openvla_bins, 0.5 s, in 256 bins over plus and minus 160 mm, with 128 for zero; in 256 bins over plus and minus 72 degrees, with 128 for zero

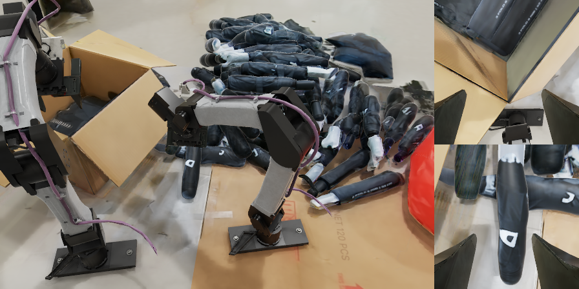R -88 -7 963, -1 4 100, 100 7 1, 64. L -395 -103 804, -5 29 96, 99 -10 8, 87. Camera 802, 0 -71 -70

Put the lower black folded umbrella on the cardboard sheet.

128 141 140 129 128 128 229 128 128 128 128 128 128 255
